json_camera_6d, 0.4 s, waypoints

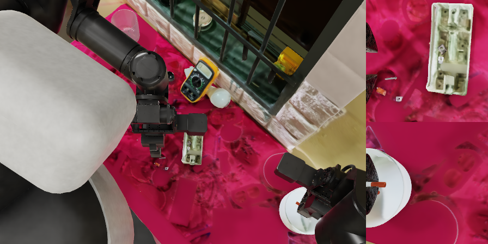R 304 211 809, 0 35 94, 52 -80 30, 5. L -73 70 924, 0 35 94, -2 94 -35, 27. Camera 939, 0 -35 -94
{"right": {"position": [0.304, 0.211, 0.809], "rotation": [-0.854, -0.488, 0.180, 0.520, -0.800, 0.298], "gripper": 0.005}, "left": {"position": [-0.073, 0.070, 0.924], "rotation": [1.000, 0.021, -0.011, -0.023, 0.935, -0.353], "gripper": 0.027}}

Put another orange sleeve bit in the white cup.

{"right": {"position": [0.319, 0.216, 0.807], "rotation": [-0.852, -0.490, 0.182, 0.523, -0.799, 0.298], "gripper": 0.000}, "left": {"position": [-0.068, 0.086, 0.924], "rotation": [1.000, 0.025, -0.012, -0.028, 0.936, -0.350], "gripper": 0.028}}
